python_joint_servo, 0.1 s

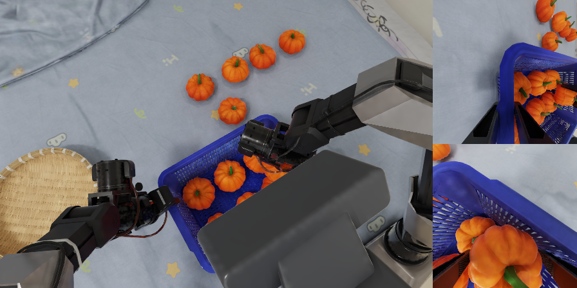R joints 36 104 -58 29 -22 88, 267 -200 81, 10 -14 -99, -80 -60 1, 84. L joints -29 112 -73 20 -20 -26, 324 72 90, -3 -54 -84, -3 -84 54, 17. Camera 176 46 747, 31 -20 -93, -54 -84 0
right.servo_j([0.628, 1.814, -1.014, 0.498, -0.376, 1.535])
right.gripper.move(0.084)
left.servo_j([-0.508, 1.953, -1.273, 0.345, -0.351, -0.452])
left.gripper.move(0.017)

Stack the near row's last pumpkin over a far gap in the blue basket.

right.servo_j([0.640, 1.766, -1.112, 0.633, -0.379, 1.529])
left.gripper.move(0.000)
